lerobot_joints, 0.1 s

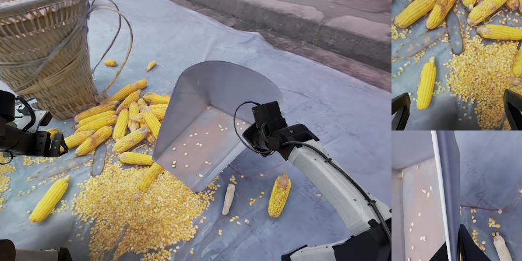R joints 21 80 80 -49 14 64, 364 -251 262, 68 1 -73, -54 -67 -51, 3. L joints 14 77 99 -84 6 12, 277 399 305, 47 1 -88, 1 -100 -1, 98. Camera -119 -35 798, 70 -2 -72, -1 -100 2
{"right_j1.pos": 21.2, "right_j2.pos": 80.2, "right_j3.pos": 80.4, "right_j4.pos": -49.1, "right_j5.pos": 13.9, "right_j6.pos": 63.5, "right_grip.pos": 3, "left_j1.pos": 13.8, "left_j2.pos": 77.4, "left_j3.pos": 99.1, "left_j4.pos": -84.0, "left_j5.pos": 6.2, "left_j6.pos": 12.1, "left_grip.pos": 100}

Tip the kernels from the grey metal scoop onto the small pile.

{"right_j1.pos": 28.5, "right_j2.pos": 82.8, "right_j3.pos": 83.9, "right_j4.pos": -49.5, "right_j5.pos": 25.5, "right_j6.pos": 70.6, "right_grip.pos": 0, "left_j1.pos": 13.8, "left_j2.pos": 77.4, "left_j3.pos": 99.1, "left_j4.pos": -84.0, "left_j5.pos": 6.2, "left_j6.pos": 12.1, "left_grip.pos": 100}
